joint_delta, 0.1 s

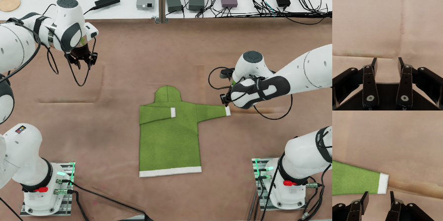R joints 6 -5 27 -158 3 153 21, 325 -324 80, 0 -1 -100, 15 -99 1, 43. L joints 57 -7 -76 -131 -2 126 -19, 470 369 205, -1 11 -99, -1 -99 -11, 42. Camera -233 20 1125, 45 -2 -89, -3 -100 1

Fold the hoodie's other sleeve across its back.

R489554503492466557569501 L496518556498462525589501
